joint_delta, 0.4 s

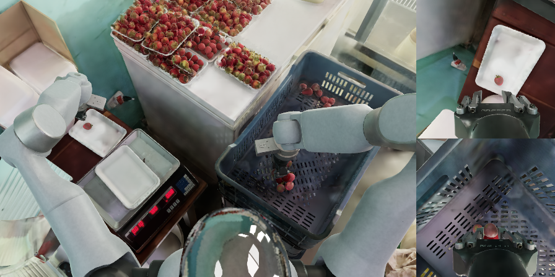R joints -111 -72 52 116 71 -24 -30, 362 -181 208, -1 -1 -100, 99 13 -1, 29. L joints 137 55 -41 -61 -36 -2 35, 639 513 153, 29 23 -93, -94 24 -23, 43. Camera -30 22 1277, 44 2 -90, 0 -100 -2

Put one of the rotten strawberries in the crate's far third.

R515504500500499502490499 L499500499497499501501501
